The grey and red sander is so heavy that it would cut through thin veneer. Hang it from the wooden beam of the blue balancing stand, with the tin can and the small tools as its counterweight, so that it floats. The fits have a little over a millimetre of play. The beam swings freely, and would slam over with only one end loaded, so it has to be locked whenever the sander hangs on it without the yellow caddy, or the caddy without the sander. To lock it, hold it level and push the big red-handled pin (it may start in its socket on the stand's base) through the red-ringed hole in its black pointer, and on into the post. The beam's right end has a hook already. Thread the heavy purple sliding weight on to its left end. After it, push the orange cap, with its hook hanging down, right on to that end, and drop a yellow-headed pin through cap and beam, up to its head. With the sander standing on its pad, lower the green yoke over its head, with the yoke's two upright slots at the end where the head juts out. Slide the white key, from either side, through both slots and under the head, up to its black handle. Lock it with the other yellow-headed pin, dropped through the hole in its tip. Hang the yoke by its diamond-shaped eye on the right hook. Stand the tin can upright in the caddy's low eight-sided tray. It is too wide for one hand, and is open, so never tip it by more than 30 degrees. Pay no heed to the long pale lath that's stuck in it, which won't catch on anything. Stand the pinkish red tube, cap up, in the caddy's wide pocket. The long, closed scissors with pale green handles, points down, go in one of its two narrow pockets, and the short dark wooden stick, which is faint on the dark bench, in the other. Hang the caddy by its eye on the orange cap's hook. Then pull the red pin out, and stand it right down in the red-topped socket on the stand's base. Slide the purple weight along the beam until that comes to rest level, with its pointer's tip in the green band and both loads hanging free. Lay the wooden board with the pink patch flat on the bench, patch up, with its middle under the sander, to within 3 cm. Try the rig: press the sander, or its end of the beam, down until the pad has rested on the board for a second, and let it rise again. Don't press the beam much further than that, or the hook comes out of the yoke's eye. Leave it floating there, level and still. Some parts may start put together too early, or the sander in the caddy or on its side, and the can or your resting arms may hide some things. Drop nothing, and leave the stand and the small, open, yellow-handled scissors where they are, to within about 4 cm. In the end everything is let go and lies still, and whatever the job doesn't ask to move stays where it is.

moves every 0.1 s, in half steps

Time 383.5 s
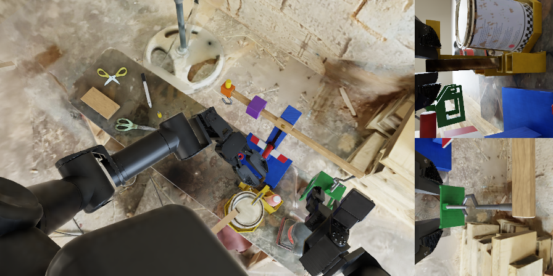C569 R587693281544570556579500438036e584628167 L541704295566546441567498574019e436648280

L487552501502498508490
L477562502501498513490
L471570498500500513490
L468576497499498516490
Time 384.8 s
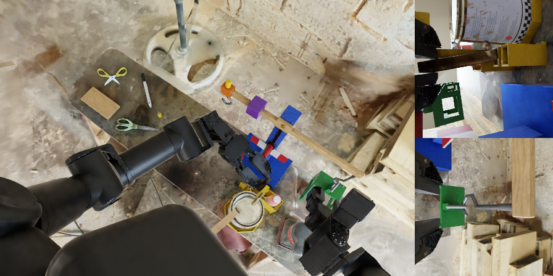C569 R587693281544570556579500438036e584628167 L544707295568543441567495574020e441648281

L495496503502498490490
L490502502501498488490
L486506504502498490490
L491508504502498495490
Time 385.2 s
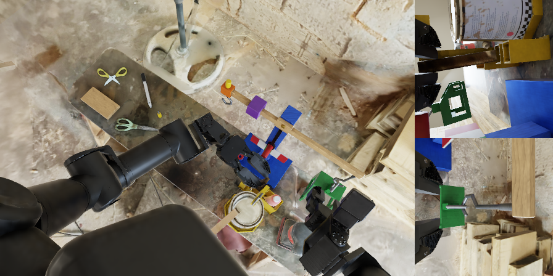C569 R587693281544570556579500438036e584628167 L543707295571539442566489574020e440648281

L493512503
L494512505
L500500500500500500490
hold
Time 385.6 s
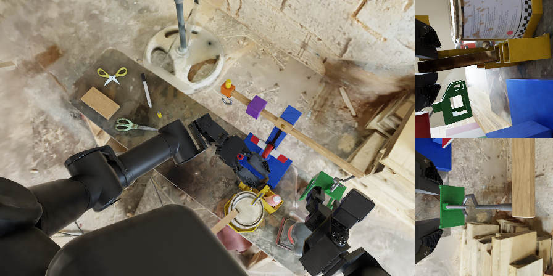C569 R587693281544570556579500438036e584628167 L543707295572538442566488574020e441648281

hold
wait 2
L497500504
L494500505
L493500503
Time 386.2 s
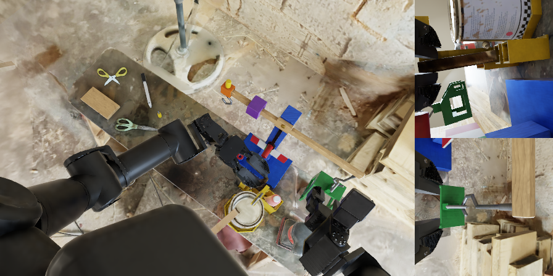C569 R587693281544570556579500438036e584628167 L542707295572538442566488574020e440648281

L493500503
L496502502
L499502503
L499504503e511502495
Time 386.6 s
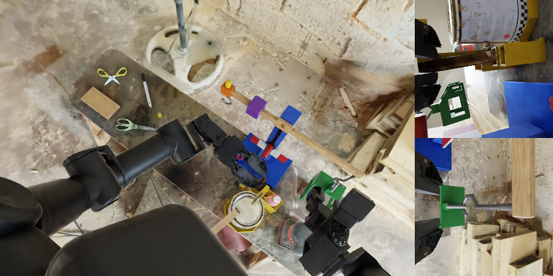C569 R587693281544570556579500438036e584628167 L541708295572538442566488574020e440648281

L502502504e514502496
L502504504
L500506500
L501506502
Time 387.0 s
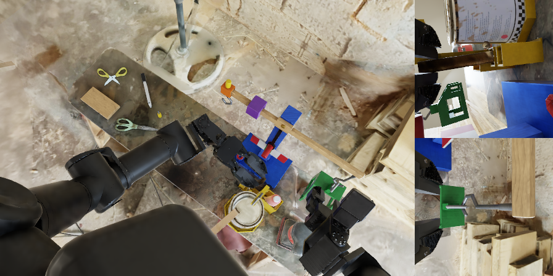C569 R587693281544570556579500438036e584628167 L541709295572538442566488574020e441648280

L504506503
L504502503
hold
hold
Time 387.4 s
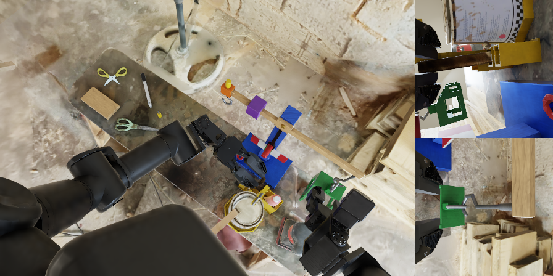C569 R587693281544570556579500438036e584628167 L541709296572538442566488574020e442648280

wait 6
L500504500
L498508501
L498510501
L498510501
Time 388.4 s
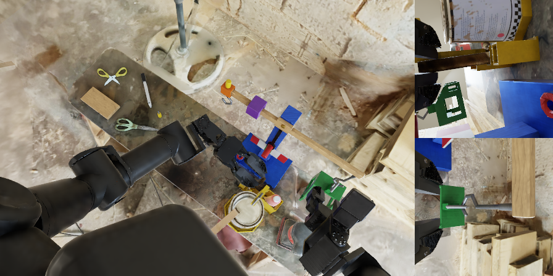C569 R587693281544570556579500438036e584628167 L541710296572538442566488574020e443647281

L498510501501498502490
L498510501
L496512502
L496512502
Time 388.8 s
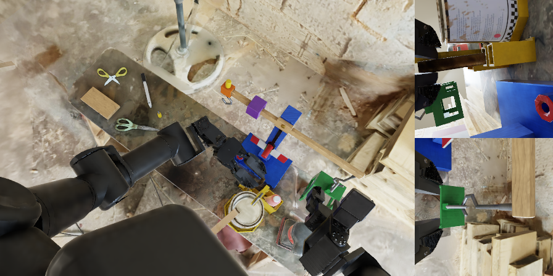C569 R587693281544570556579500438036e584628167 L541712296572538443566488575020e444647281

L496510502
L497510504502498504490
L497512504
L495512504
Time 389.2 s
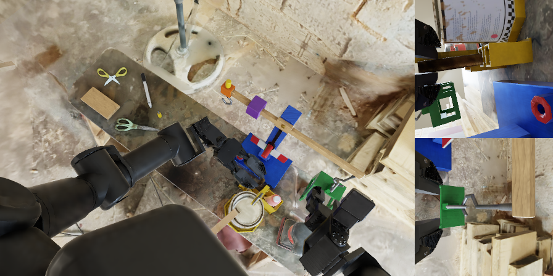C569 R587693281544570556579500438036e584628167 L541713296572539443566488575020e445647282

L495514504
L500500500500500500490
L500500500
hold
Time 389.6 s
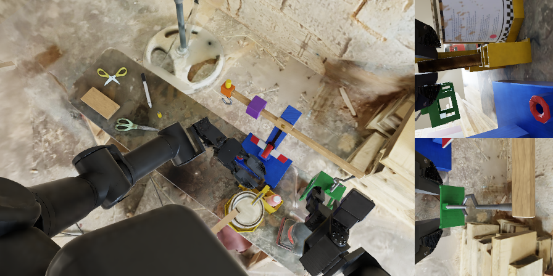C569 R587693281544570556579500438036e584628167 L541714296572540443566488574020e445647282

hold
hold
L498504501500500500508
L496510502501500502500
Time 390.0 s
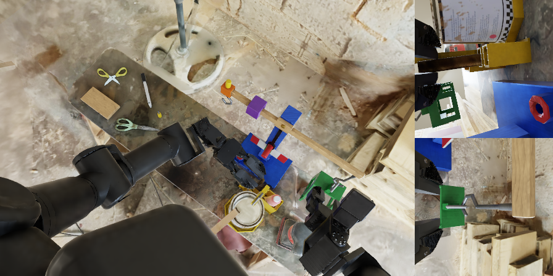C569 R587693281544570556579500438036e584628167 L541714296572539443566488574020e445647282

L496512502502498504500
L496512502
L494514501502498504500
L494518501503498505500
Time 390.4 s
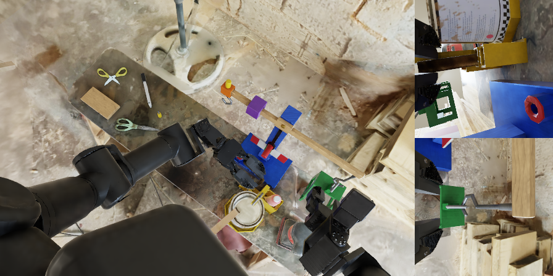C569 R587693281544570556579500438036e584628167 L541715296572541444565488575020e445647282

L494514501
L493514499
L491516500503500505508
L491518500503500505500
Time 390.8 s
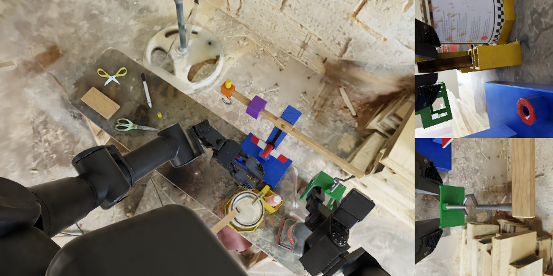C569 R587693281544570556579500438036e584628167 L541717296571543445565488575020e445647282

L496508500
L494510501502500504500
L496512502
L496510500502500504500
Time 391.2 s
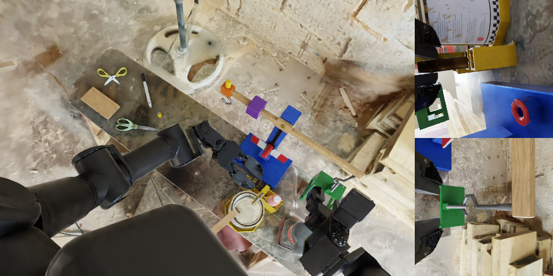C569 R587693281544570556579500438036e584628167 L540719296571545446565488575020e445647282

L496506500
hold
L496504502
L496504502
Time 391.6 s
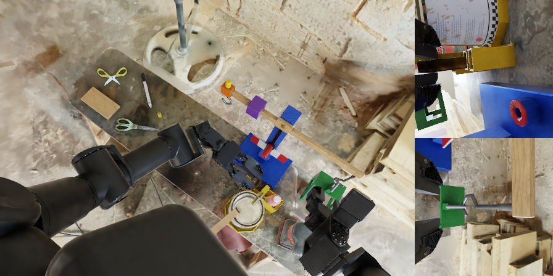C569 R587693281544570556579500438036e584628167 L540719296570546446565489575020e445647282

L498502501
hold
hold
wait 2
L497502499500500500514
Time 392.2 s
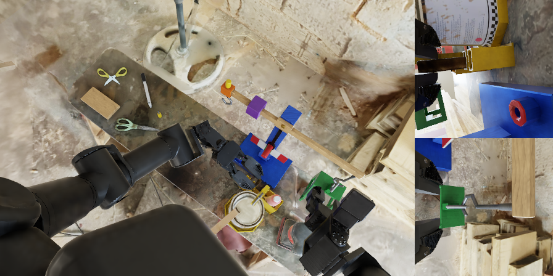C569 R587693281544570556579500438036e584628167 L540719297570546446565489575021e445647282

L497502499500500500507
hold
hold
hold
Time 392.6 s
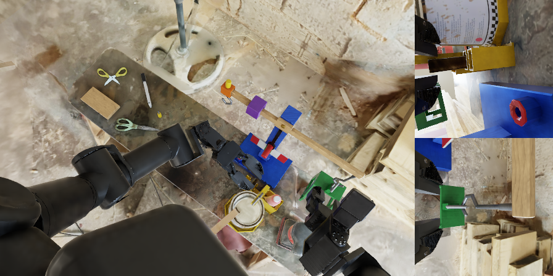C569 R587693281544570556579500438036e584628167 L540720296570546446565489575028e444647282

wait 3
L487492510
L474482521
L456476534501498502500
L447476538502496504500
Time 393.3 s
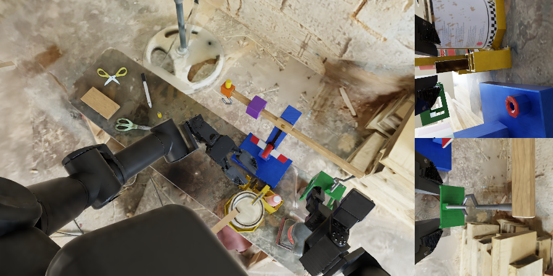C569 R587693281544570556579500438036e584628167 L533716301570547446565489575027e438647282

L462484527
L459498521503496505500
L447504525503494512500
L434510533505492515500
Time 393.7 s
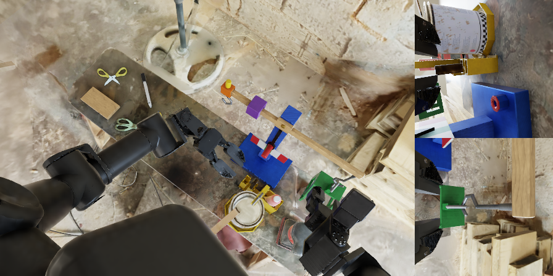C569 R587693281544570556579500438036e584628167 L523716307569552450562492578027e429647281

L435508531504492514500
L434510529504492514500
L433512531505492515500
L458506519504494509500e460488505
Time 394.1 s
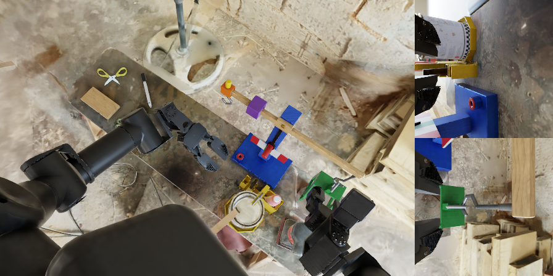C569 R587693281544570556579500438036e584628167 L511718313567560456558495581027e419646280

L458506519504494509500e460484508
L444510522504494514500
L432512530505492515500
L457506520504494509500
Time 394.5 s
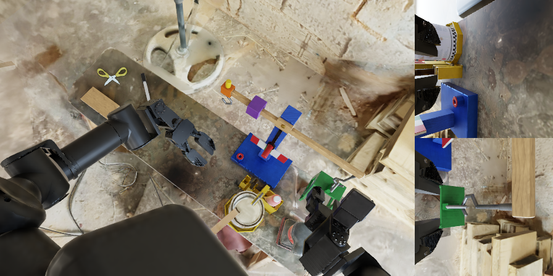C569 R587693281544570556579500438036e584628167 L500720317563567461555498584027e411643281

L459506521504494509500
L448508526504492514500
L432510534505490515500e457474511
L457504520504494509500e468478513
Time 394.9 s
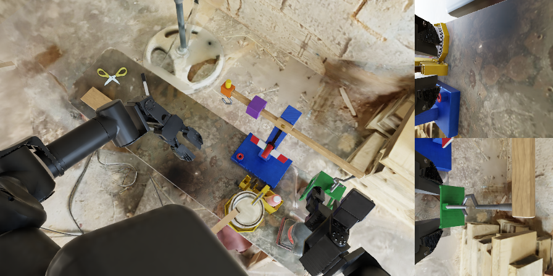C569 R587693281544570556579500438036e584628167 L489722323559573467550499587027e405640281

L455508517503496512500
L448510522503494512500
L434510533505492515500
L456506523504494509500
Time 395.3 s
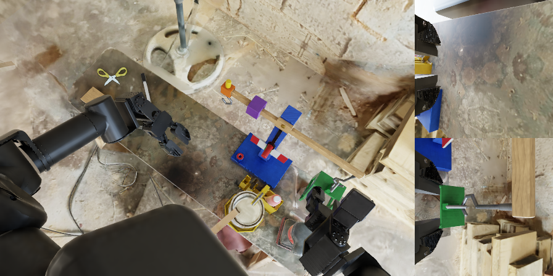C569 R587693281544570556579500438036e584628167 L480724327554579471546501589027e400636283

L457506518504496509500
L445510519504494514500
L432512530504492518500
L457508516502496510500
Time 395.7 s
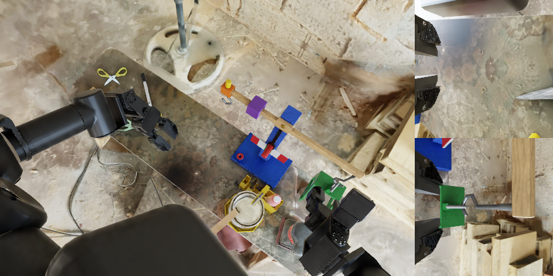C569 R587693281544570556579500438036e584628167 L468726333548584477541502591027e394628287

L461506516502494508500
L444510522504492514500
L431512532506492517500
L457508518502494510500
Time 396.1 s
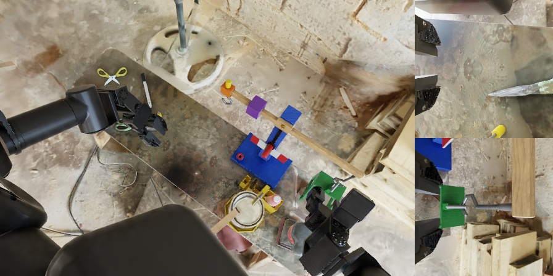C569 R587693281544570556579500438036e584628167 L458728338541589481537503593027e391624289

L456508519502492510500
L445510524505492511500
L431510532507490514500
L456506519504492509500
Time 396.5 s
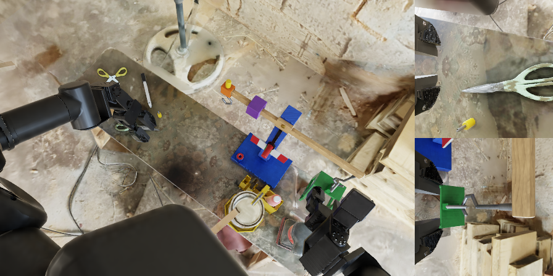C569 R587693281544570556579500438036e584628167 L447730343534593485532504595027e389622291

R505506506 L457506516504492509500
R510512511 L444510522505492511500
R511516515 L430510530507490514500
R507512510 L454506519504492509500
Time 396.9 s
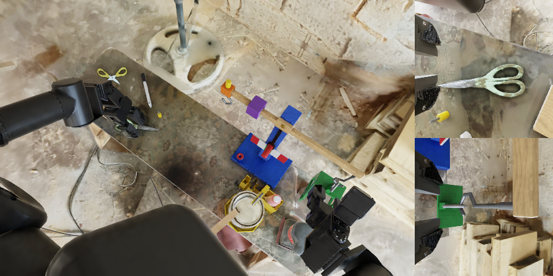C569 R588695283544570556579500438036e583629168 L436731348527596489527503596027e388619292

R508512512 L456508519504494509500
R509516515 L445510524506492513500
R513520518 L432512530505490515500
R510516511 L457508520502494510500
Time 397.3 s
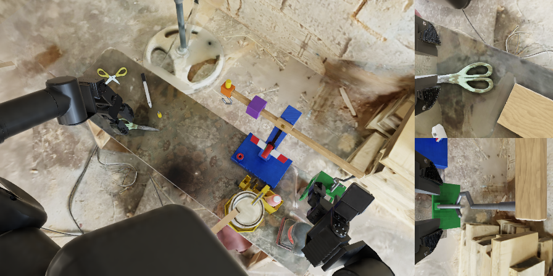C569 R590699286544570556579500438036e582630171 L425733353520598494521502598027e388618292

R507512510 L465506519502494508500
R505512511 L466506518502496508500
R505510511 L464506517502496510500e506514493
R506510508 L475504514503496505500e505516491
